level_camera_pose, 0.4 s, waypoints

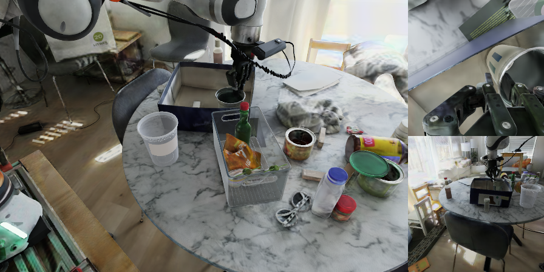R 89 453 708, -9 99 -10, -64 -14 -76, 22. Camera 569, -4 68 74, 100 6 0
R522613427491599490436486424022

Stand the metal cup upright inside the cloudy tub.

R522614427491599491436488424003
